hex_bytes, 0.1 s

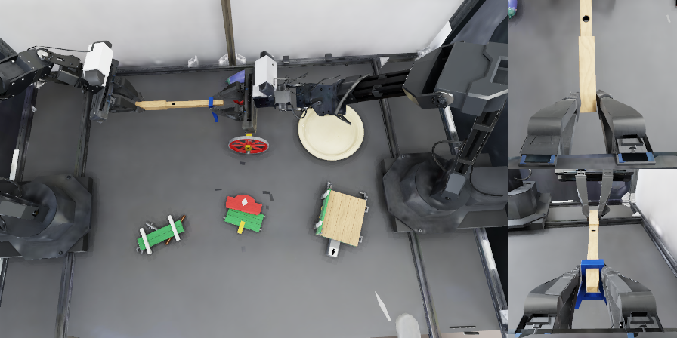R -94 656 372, -98 17 3, 3 -1 100, 21. L -276 677 380, 70 72 -4, -5 0 -100, 16. Camera 810, -1 95 31, 100 1 0

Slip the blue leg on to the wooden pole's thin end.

7FE805824800800800FFF800800800800800800FFF
